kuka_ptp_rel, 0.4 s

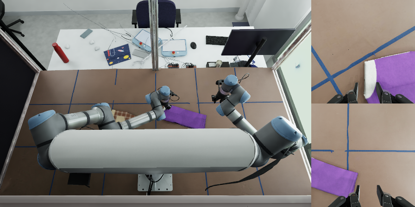R joints 65 -82 113 -99 129 34, 495 -503 220, 0 0 -100, -1 -100 0, 43. L joints -32 -163 -43 -106 -112 -36, 540 -81 27, 0 0 -100, -52 -85 0, 44. Camera -163 -26 1544, 44 1 -90, -1 -100 -2

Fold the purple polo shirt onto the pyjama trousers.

R: GRIP(43.4)
L: PTP_REL {A1 0.00, A2 0.05, A3 -0.11, A4 0.06, A5 0.00, A6 0.00}
L: GRIP(43.8)
